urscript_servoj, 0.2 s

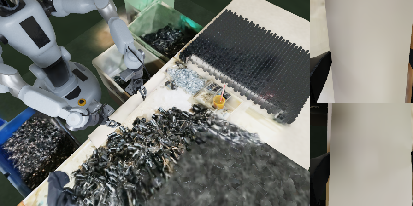R joints -140 -80 76 40 72 -3 -60, 694 -14 15, 11 48 -87, 99 1 13, 78. L joints 140 67 -96 -50 -32 18 68, 692 185 18, 16 -13 -98, -99 -1 -16, 78. Camera 1152 -195 1095, -30 34 -89, 75 66 0
servoj([-2.4401, -1.3953, 1.3198, 0.6964, 1.2569, -0.0580, -1.0544]) # right
rq_move(52) # right
servoj([2.4504, 1.1677, -1.6710, -0.8695, -0.5665, 0.3160, 1.1817]) # left
rq_move(52) # left

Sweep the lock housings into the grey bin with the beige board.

servoj([-2.4476, -1.3994, 1.3199, 0.6878, 1.2569, -0.0540, -1.0548]) # right
rq_move(158) # right
servoj([2.4504, 1.1676, -1.6709, -0.8695, -0.5665, 0.3170, 1.1814]) # left
rq_move(160) # left
